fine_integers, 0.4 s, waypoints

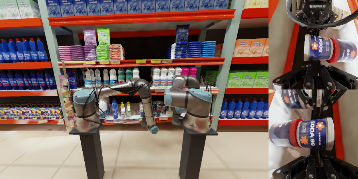R 610 -299 -228, 93 29 -22, 21 5 98, 16. L 583 -170 -225, 92 -34 -17, -20 -5 -98, 15. Camera -559 14 277, 97 4 -25, 4 -100 -2
61004,-29928,-22824,11956,16090,13034,1561,58285,-16998,-22480,-12305,15677,-14357,1489

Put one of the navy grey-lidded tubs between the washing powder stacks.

61381,-29314,-22424,11908,16052,13036,1508,58892,-17176,-22280,-12327,15705,-14212,1547
